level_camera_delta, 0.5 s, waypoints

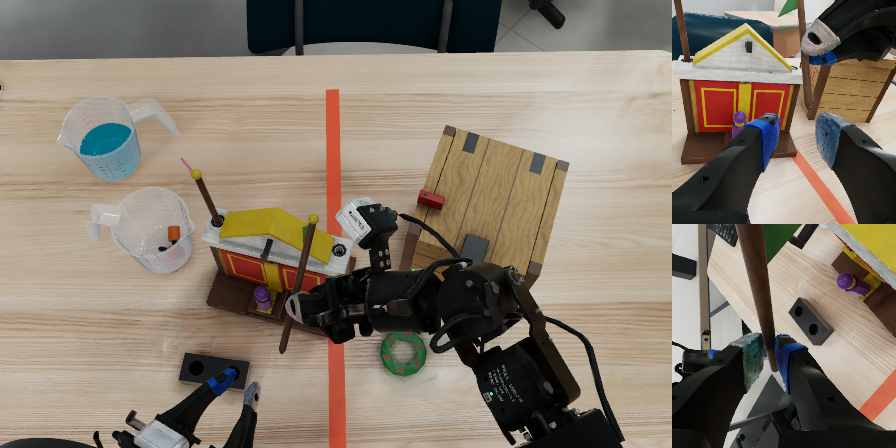R -39 687 232, -83 54 15, 55 71 44, 7. L -92 709 160, 48 -2 88, 86 -16 -48, 24. Camera 865, 0 90 43, 100 0 0

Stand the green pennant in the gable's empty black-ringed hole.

R512489520521497494493 L438483518497517509501
